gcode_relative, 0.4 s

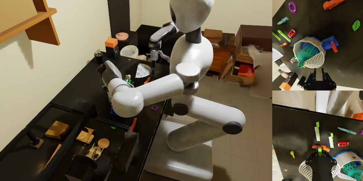R 237 -226 87, -4 8 -100, -6 100 8, 14. L 475 84 136, 16 -39 -91, 46 84 -28, 24. Camera 44 879 976, 21 -69 -69, -96 -29 0

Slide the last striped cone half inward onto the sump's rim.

T1 G91 G1 X33.4 Y89.6 Z28.5 A3.7 B-2.2 C-6.5 S0.0
T2 G91 G1 X0.0 Y0.0 Z0.0 A0.0 B0.0 C0.0 S24.6
